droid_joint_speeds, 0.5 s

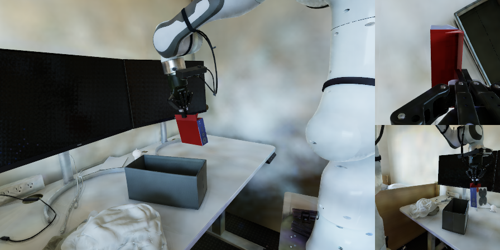R joints -36 5 18 -108 -9 107 4, 514 -207 305, -14 -10 -99, 31 94 -14, 3. Camera 133 511 458, 44 -86 -24, -89 -45 -4

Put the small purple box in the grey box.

[0.08, -0.04, 0.07, -0.07, 0.17, 0.10, -0.35, 1.00]
